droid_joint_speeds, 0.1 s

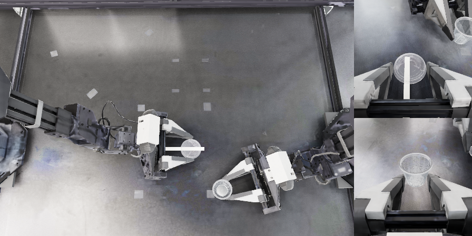R joints 15 27 69 1 -77 -1, -96 -118 19, -25 91 -34, 96 27 0, 32. L joints -1 27 41 0 -42 -1, -1 -34 27, -1 -91 -42, -100 0 1, 49. Camera -172 -11 774, 31 1 -95, 0 -100 -1

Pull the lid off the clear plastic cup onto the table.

[0.01, 0.02, 0.00, 0.01, -0.02, 0.00, 0.53, 0.00, -0.03, 0.01, 0.00, 0.03, 0.00, 0.24]
